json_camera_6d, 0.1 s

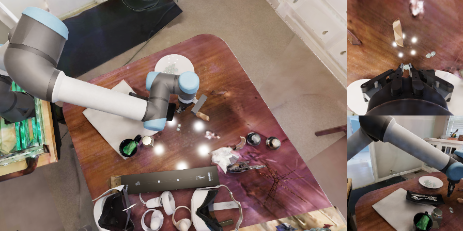R 55 -44 939, 0 27 96, -57 79 -22, 16. Camera 948, 0 -27 -96
{"arm": {"position": [0.055, -0.044, 0.939], "rotation": [0.819, 0.553, -0.153, -0.574, 0.788, -0.223], "gripper": 0.016}}

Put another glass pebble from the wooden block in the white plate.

{"arm": {"position": [0.051, -0.088, 0.950], "rotation": [0.777, 0.606, -0.168, -0.629, 0.748, -0.212], "gripper": 0.000}}
